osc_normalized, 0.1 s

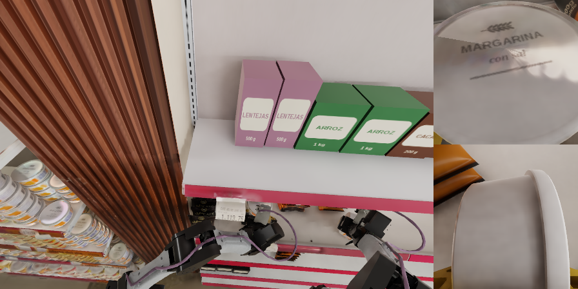R 277 -548 75, 51 -41 -75, -55 -83 8, 48. L 324 -166 22, 86 -17 -48, -21 -98 -2, 94. Camera -56 29 852, 71 3 -71, 6 -100 3

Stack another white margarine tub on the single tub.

[0.000, 0.000, 0.000, 0.000, 0.000, 0.000, 0.88, 0.017, 0.000, -0.004, 0.000, 0.000, 0.000, -0.99]
